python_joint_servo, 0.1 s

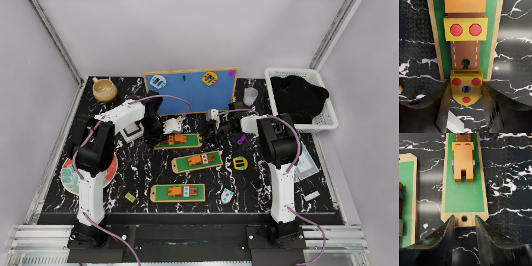R joints 14 130 78 -8 -70 -59, 402 -52 25, -6 95 -29, 100 7 1, 25. L joints -20 123 92 -52 14 65, 387 151 24, 2 -26 -97, -100 -7 0, 38. Camera -124 -21 889, 54 -2 -84, 0 -100 2
right.servo_j([0.241, 2.275, 1.358, -0.133, -1.227, -1.022])
right.gripper.move(0.025)
left.servo_j([-0.356, 2.151, 1.600, -0.913, 0.243, 1.132])
left.gripper.move(0.038)

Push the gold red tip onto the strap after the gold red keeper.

right.servo_j([0.244, 2.298, 1.362, -0.160, -1.199, -1.027])
right.gripper.move(0.024)
left.servo_j([-0.355, 2.141, 1.594, -0.909, 0.251, 1.135])
left.gripper.move(0.026)
